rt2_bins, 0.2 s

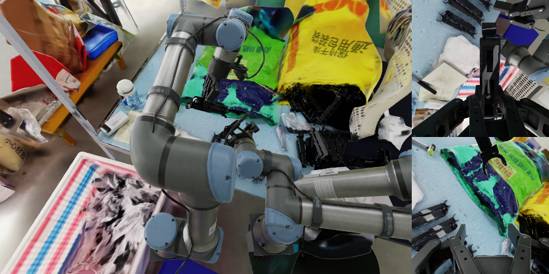R 371 -103 226, 79 -8 -61, 36 -75 56, 71. L 426 40 352, -37 39 -84, -93 -11 36, 29. Camera -120 48 1013, 51 -1 -86, -4 -100 -2

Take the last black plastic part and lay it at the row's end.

0 128 159 168 97 103 167 50 128 128 128 128 128 128 255
